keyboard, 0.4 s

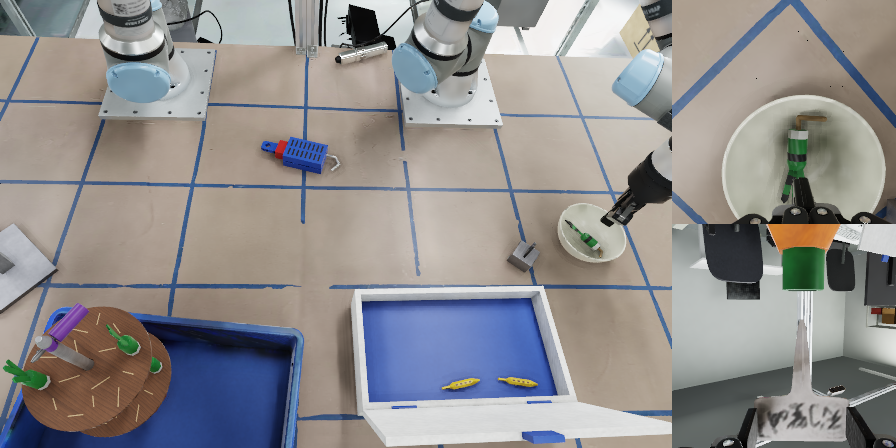R -530 266 444, 60 0 -80, 80 1 60, 62. L 583 712 439, 0 100 0, -67 0 -74, 0. Camera 813, 5 86 50, 100 -6 0

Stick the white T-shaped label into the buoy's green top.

R> d1 f13 s1 x40
